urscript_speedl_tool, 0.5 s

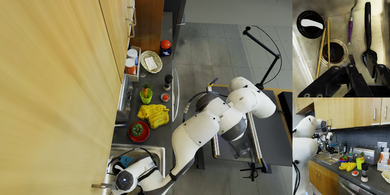R -87 1030 -15, 0 100 -1, 95 0 -31, 26. Camera 1226, 0 89 45, 100 1 0

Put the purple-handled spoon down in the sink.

speedl(in_tool([0.001, 0.000, 0.000, 0.00, 0.00, 0.00]), a=5)
rq_move(180)
